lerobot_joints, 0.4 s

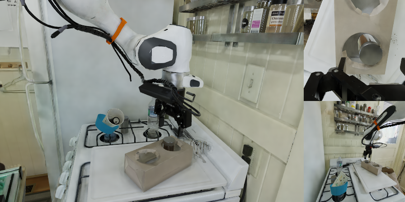R joints 0 13 -5 -114 1 127 -21, 592 -48 195, 0 0 -100, -25 97 0, 86. Camera 253 -545 510, 44 84 -32, 89 -45 5
{"j1.pos": 0.0, "j2.pos": 12.8, "j3.pos": -4.8, "j4.pos": -114.4, "j5.pos": 1.3, "j6.pos": 126.8, "j7.pos": -21.1, "grip.pos": 99}

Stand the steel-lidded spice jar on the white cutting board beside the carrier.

{"j1.pos": 0.0, "j2.pos": 14.9, "j3.pos": -4.6, "j4.pos": -115.7, "j5.pos": 1.8, "j6.pos": 130.1, "j7.pos": -21.2, "grip.pos": 100}
